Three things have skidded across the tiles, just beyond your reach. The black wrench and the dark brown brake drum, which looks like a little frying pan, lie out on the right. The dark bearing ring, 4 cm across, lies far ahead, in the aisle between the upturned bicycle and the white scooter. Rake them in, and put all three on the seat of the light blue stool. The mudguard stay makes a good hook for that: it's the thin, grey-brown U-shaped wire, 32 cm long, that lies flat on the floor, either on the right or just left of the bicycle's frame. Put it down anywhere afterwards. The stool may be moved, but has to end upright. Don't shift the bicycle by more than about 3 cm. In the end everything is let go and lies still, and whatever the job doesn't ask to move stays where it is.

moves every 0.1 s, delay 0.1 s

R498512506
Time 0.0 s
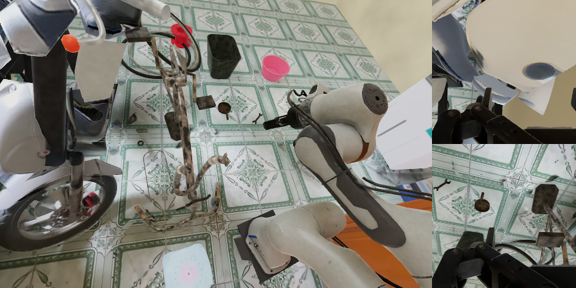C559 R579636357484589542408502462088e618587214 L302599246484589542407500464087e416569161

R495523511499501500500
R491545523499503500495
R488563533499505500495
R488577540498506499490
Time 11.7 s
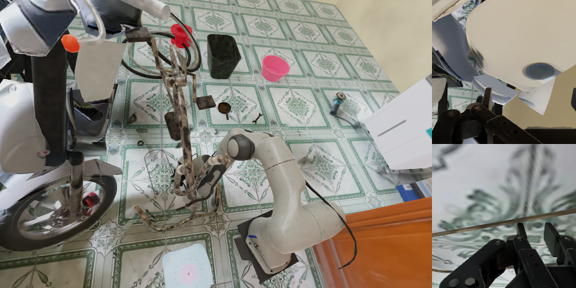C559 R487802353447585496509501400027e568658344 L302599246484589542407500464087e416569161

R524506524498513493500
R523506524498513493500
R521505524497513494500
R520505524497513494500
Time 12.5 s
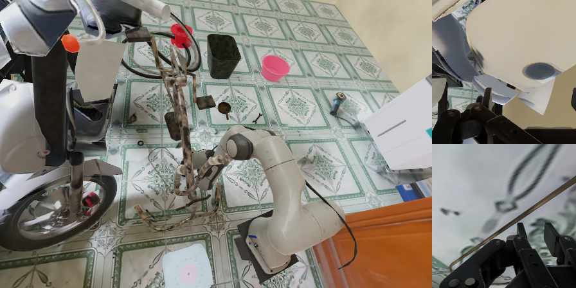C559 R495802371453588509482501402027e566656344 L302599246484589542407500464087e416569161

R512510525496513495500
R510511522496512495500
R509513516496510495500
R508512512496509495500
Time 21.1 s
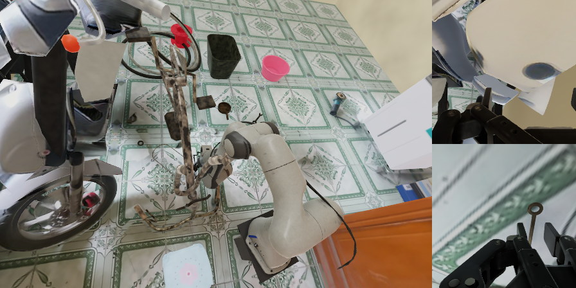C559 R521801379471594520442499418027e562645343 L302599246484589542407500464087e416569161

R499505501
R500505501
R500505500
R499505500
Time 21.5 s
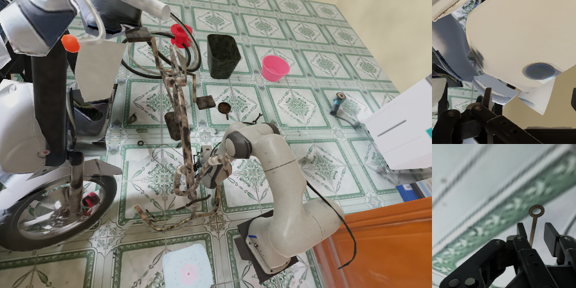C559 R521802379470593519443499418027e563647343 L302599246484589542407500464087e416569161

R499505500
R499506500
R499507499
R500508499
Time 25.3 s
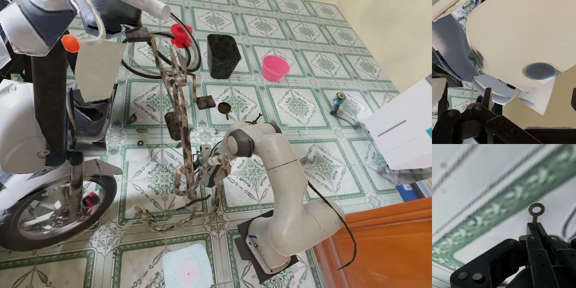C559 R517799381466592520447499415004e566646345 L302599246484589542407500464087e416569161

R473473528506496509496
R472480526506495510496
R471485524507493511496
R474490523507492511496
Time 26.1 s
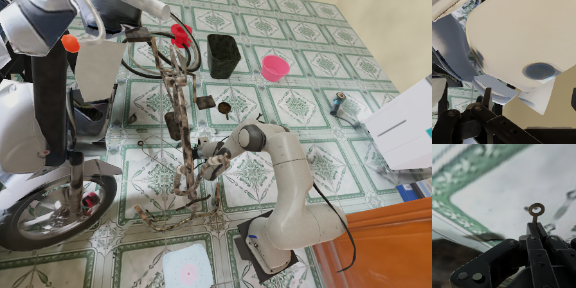C559 R507792390451584522456498410004e578649349 L302599246484589542407500464087e416569161

R492498508502499503496
R493498508
R495498508
R496499507
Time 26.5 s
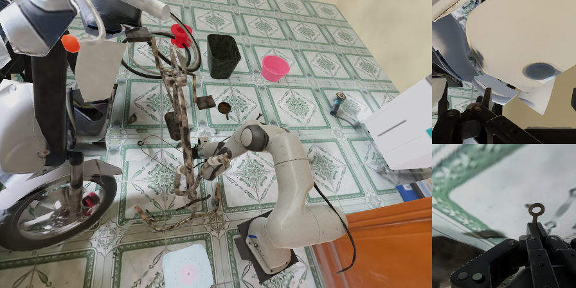C559 R506792391449583523457498410004e580651349 L302599246484589542407500464087e416569161

R498500504
hold
hold
hold
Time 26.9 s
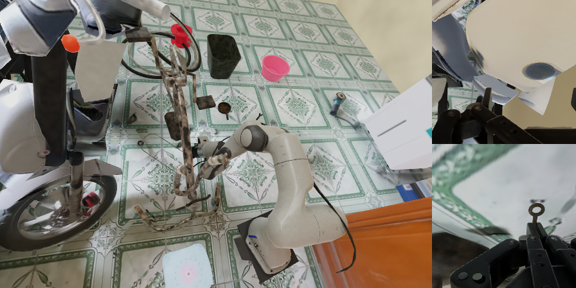C559 R505792393449582523457499410004e580652349 L302599246484589542407500464087e416569161

hold
hold
hold
hold
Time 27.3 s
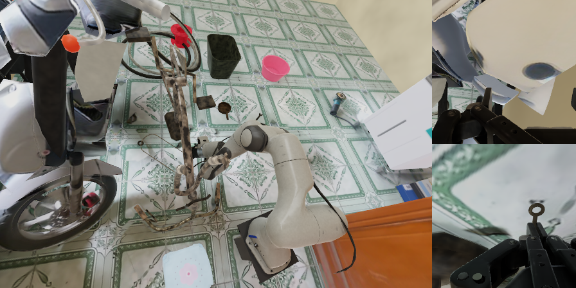C559 R505792392448582523457499410004e580652349 L302599246484589542407500464087e416569161

hold
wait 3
R491500504
R482500508501500501496
R470503516
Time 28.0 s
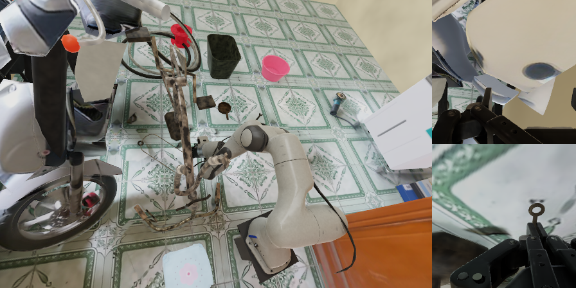C559 R504791393448582523458499409004e580653349 L302599246484589542407500464087e416569161

R461507521502501503496
R462514520502501503496
R466520518502501502496
R477528513
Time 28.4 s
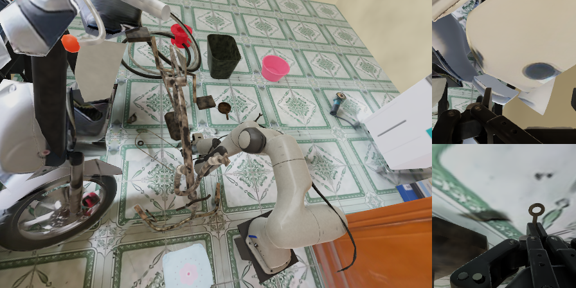C559 R494792398446581523457498410004e578658347 L302599246484589542407500464087e416569161

R484532509
R490530507
R493527505
R497525502
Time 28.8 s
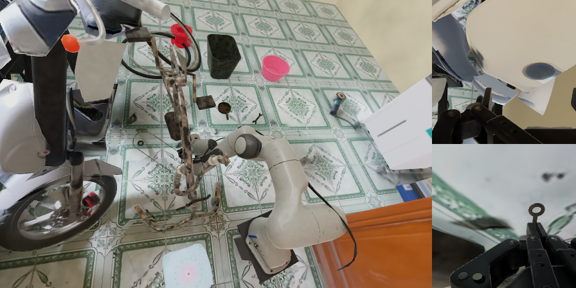C559 R491800399446581524457497410004e577666345 L302599246484589542407500464087e416569161

R499523499
R502524495
R505528492
R506525492
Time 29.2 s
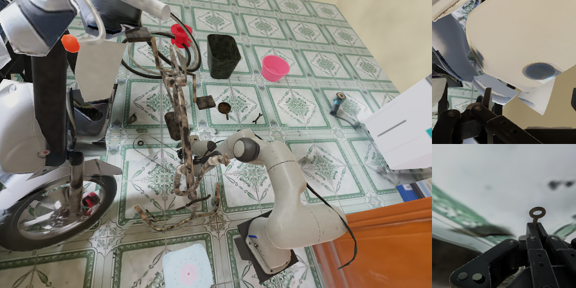C559 R490802400445580525456498410005e577670344 L302599246484589542407500464087e416569161

R506524491
R507524490
R507524490
R508524490
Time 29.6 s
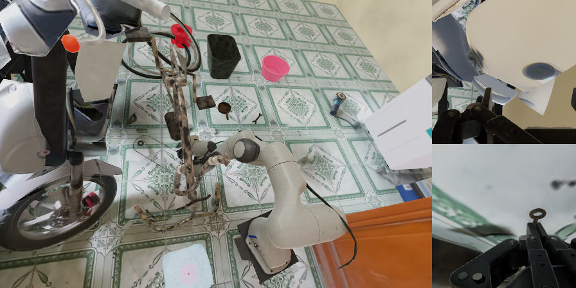C559 R489802401444579526456498410004e576670343 L302599246484589542407500464087e416569161

R508524490
R508524489
R508524489
R508524489
R508524489
R505506493499499496496
R502489497499499495496
R502486497496499491496
R502484497494499486496
R509485497495497487496
R518487496496494490496
R539493494497490492496
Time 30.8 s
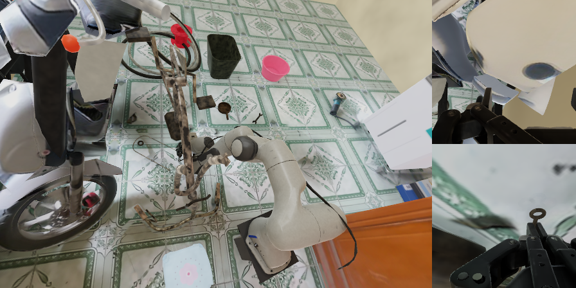C559 R489798402450584522459499409004e576665345 L302599246484589542407500464087e416569161

R557498492497485493496
R571500491497481493496
R576499491496479493496
R575497491497480493496
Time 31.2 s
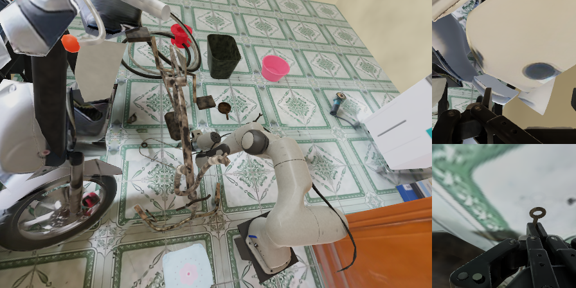C559 R506799404453587514473500404005e589661348 L302599246484589542407500464087e416569161

R571495491497480493496
R567495491497482493496
R564494492497484493496
R564494495498486493496
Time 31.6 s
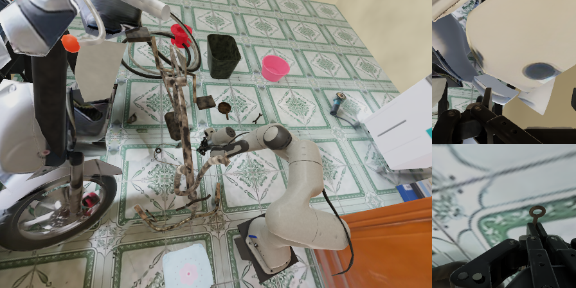C559 R529799406457590505488500401005e608659349 L302599246484589542407500464087e416569161

R564495498498488493496
R564495502498490493496
R564495505498492494496e524480497
R564496508498493494496e521481497
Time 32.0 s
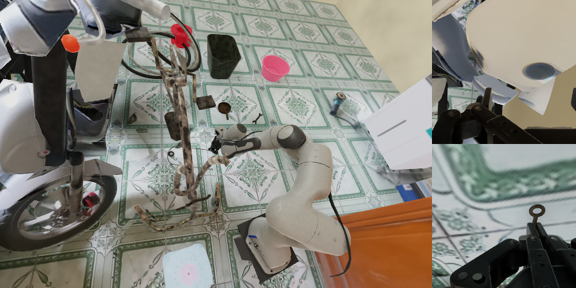C559 R550799409462593502497501400005e620657347 L302599246484589542407500464087e416569161

R563496510498495494496
R563497513498496494496
R563498516498497494496
R562499519498498494496
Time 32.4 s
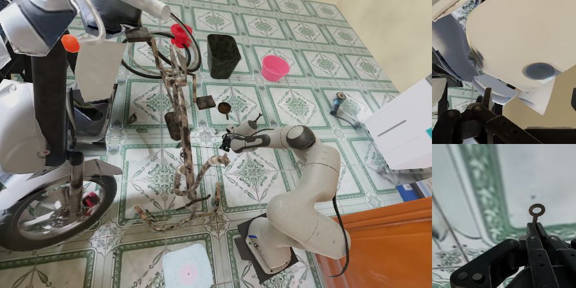C559 R570799415467594500500501400005e628655345 L302599246484589542407500464087e416569161

R561499522498499495496
R558499523498500496496
R555499525498500497496e501503499
R546500523e498505500
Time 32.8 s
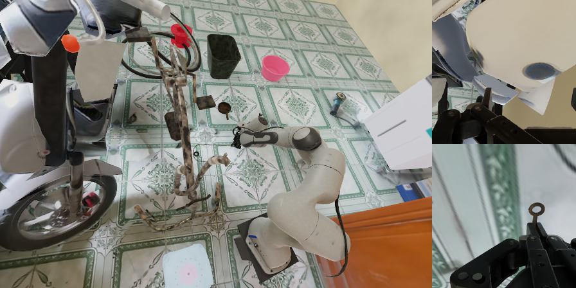C559 R591798422473596500500500400004e632655343 L302599246484589542407500464087e416569161

R538502521499500499496
R526504516
R518506513
R507507507
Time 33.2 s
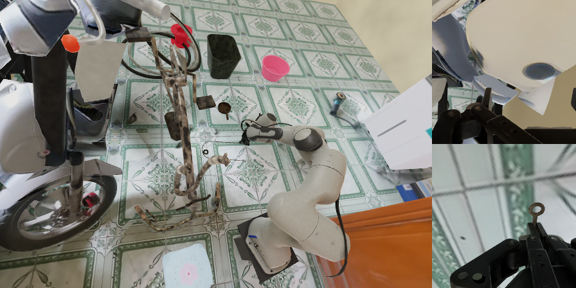C559 R604797428475597500499499400004e633656342 L302599246484589542407500464087e416569161

R500507504
R495506501
R493505500
R493504500
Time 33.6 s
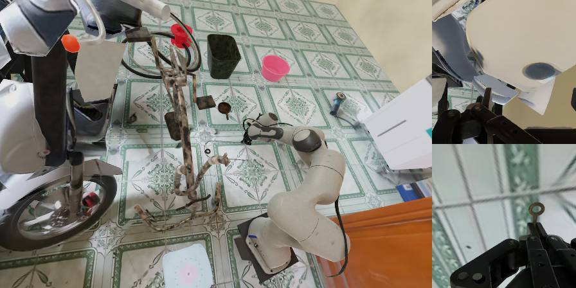C559 R605798429475597500499499400004e633657342 L302599246484589542407500464087e416569161

R492503500
R493503501
R494501501
R497500501
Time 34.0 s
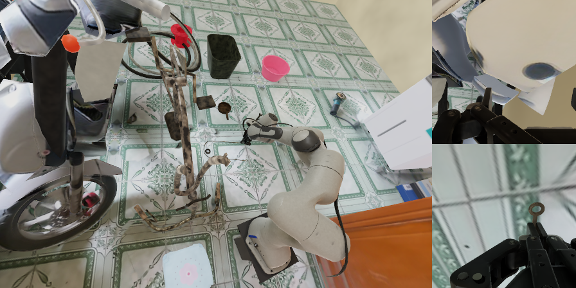C559 R604798429473596499499499400004e633658342 L302599246484589542407500464087e416569161

hold
hold
R503500499
R502500499
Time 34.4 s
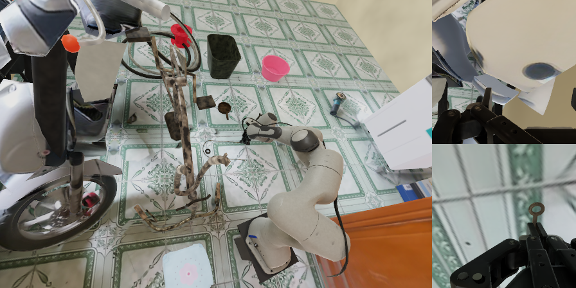C559 R603798429473596499500499400004e632658343 L302599246484589542407500464087e416569161

R501500499
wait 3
R499496499
R498492499
R497486499500500502496
R496480500500500503496
R494475500500502505496
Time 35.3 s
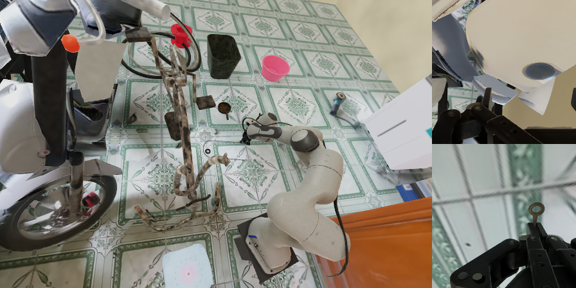C559 R603798430473596499499499400004e632658342 L302599246484589542407500464087e416569161

R493471499500504507496
R494469501500511508496e513473498
R494469504500517508496e512472498
R493470511501525506496
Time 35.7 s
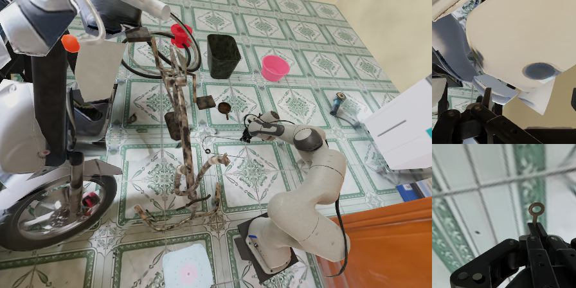C559 R601792432466594502491499400004e633655342 L302599246484589542407500464087e416569161

R493472515501532504496
R493477517501537502496
R494480518501539501496
R494483519501540500496
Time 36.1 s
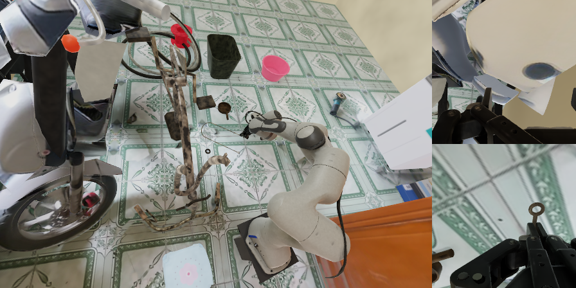C559 R599786439465593515458499409004e632650344 L302599246484589542407500464087e416569161

R493484520501540500496
R493487521501540500496
R494488522501540500496
R495492523501540500496
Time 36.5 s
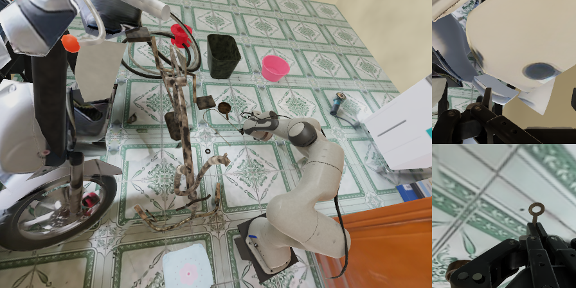C559 R597784446473592528426498433004e623648347 L302599246484589542407500464087e416569161

R495495524501540500496
R496500526502539500496
R495504528502538499496
R496509527503533499496
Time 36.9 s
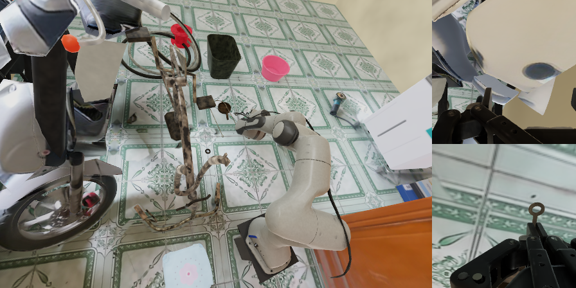C559 R595784453486593534406498467004e608648350 L302599246484589542407500464087e416569161

R496513526503529499496
R498516520503522500496
R501519515502516500496
R504516509501510501496
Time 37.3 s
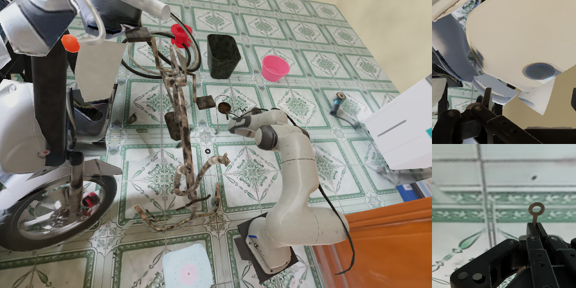C559 R593786459496592538400500490004e596652351 L302599246484589542407500464087e416569161

R505512505501506501496
R505509503501504501496
R504507501500503501496
R503506500
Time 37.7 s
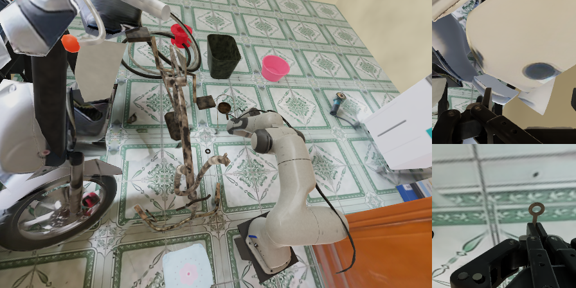C559 R593787460497592539400500493004e594656350 L302599246484589542407500464087e416569161

R503507499
R503506499
R502505499
R502503500
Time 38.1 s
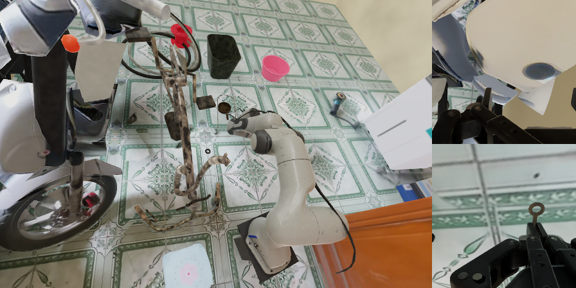C559 R594789460497592539400499496004e594657350 L302599246484589542407500464087e416569161

hold
hold
hold
hold
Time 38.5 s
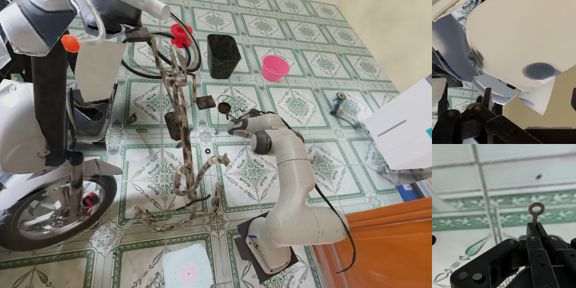C559 R594789460498592539400499496004e594658350 L302599246484589542407500464087e416569161

hold
hold
hold
hold
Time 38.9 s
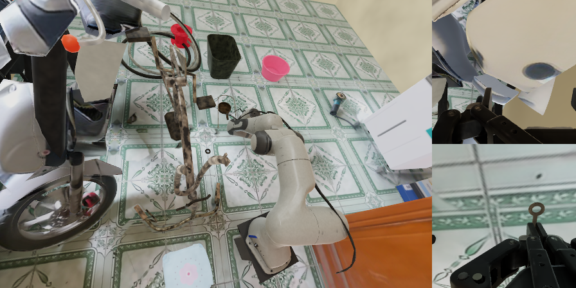C559 R594789460498592539400499495004e594658350 L302599246484589542407500464087e416569161

hold
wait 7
R499502497498501500496
R498505496495501500496
R496510495492502499496
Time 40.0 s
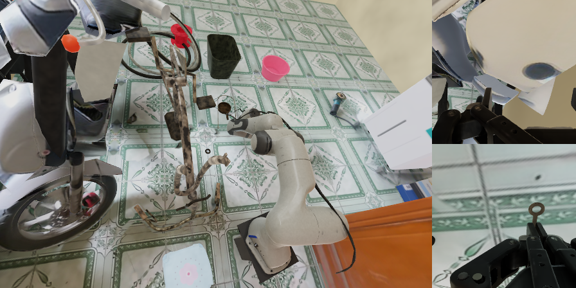C559 R594790459497593537400498496004e594658350 L302599246484589542407500464087e416569161

R495513497490503499496
R496515501492502498496
R496518504494502498496
R497518505497501498496
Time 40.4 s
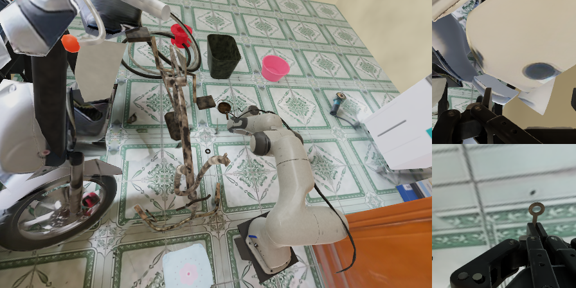C559 R593793457497596526400497499004e594661349 L302599246484589542407500464087e416569161

R497517506
R498513506
R498508506
R498504498501500498496
